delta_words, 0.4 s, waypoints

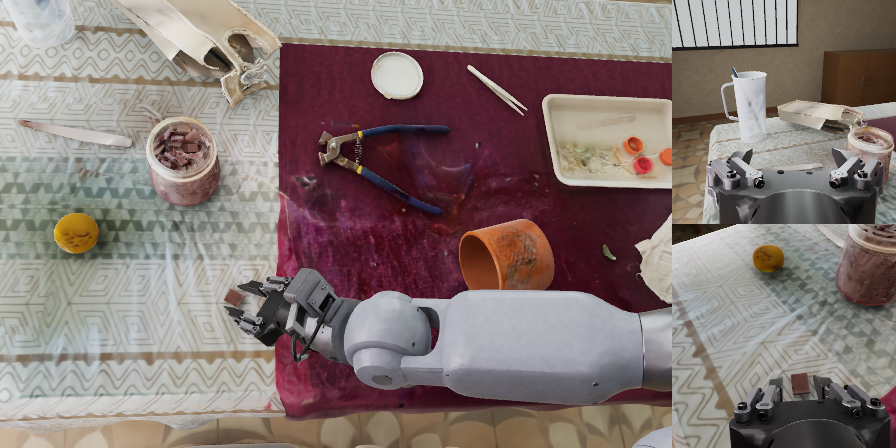R -20 871 211, -58 74 33, 50 1 86, 35. L -339 683 243, 24 27 93, 97 0 -25, 90. Camera 886, 13 93 35, 99 -14 0

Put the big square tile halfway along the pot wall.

R right 1 down 9 away 1 tipaway 0 close 1
